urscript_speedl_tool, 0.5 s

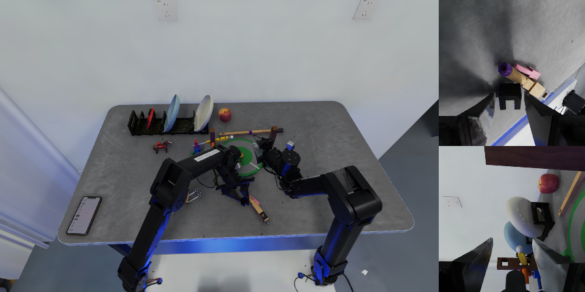R 151 665 569, -52 2 85, 4 100 0, 48. L 104 806 384, 51 76 -42, 79 -60 -11, 35. Camera 832, 1 78 63, 100 -1 0

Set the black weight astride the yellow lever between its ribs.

speedl(in_tool([0.000, 0.000, 0.000, 0.00, 0.00, 0.00]), a=5) # right
rq_move(119) # right
speedl(in_tool([0.001, 0.001, 0.000, 0.01, 0.01, 0.01]), a=5) # left
rq_move(255) # left
